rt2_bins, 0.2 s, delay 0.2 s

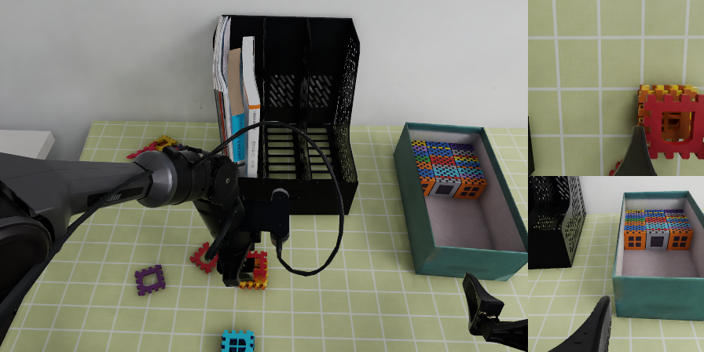R 169 -293 151, 93 3 -36, 1 -100 -5, 100. L 250 57 56, -1 -21 -98, -100 2 0, 47. Camera -55 34 629, 65 -1 -76, 1 -100 1

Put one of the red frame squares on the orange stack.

0 128 128 128 128 128 128 0 128 128 128 129 129 128 103
